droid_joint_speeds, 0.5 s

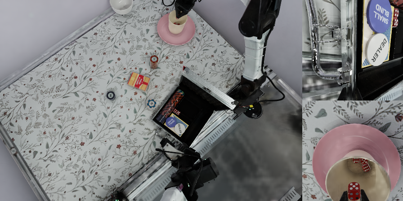R joints -2 127 117 -74 -9 -19, 460 -394 115, 14 16 -98, 30 -95 -11, 14. L joints -99 108 62 -19 -25 -111, 1 -18 35, 36 -46 -81, 17 -82 54, 11. Camera 115 71 759, 17 -15 -97, -64 -76 0

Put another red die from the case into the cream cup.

[0.02, 0.05, -0.16, 0.21, 0.00, 0.02, 0.92, 0.00, 0.00, 0.00, 0.00, 0.00, 0.00, 1.00]
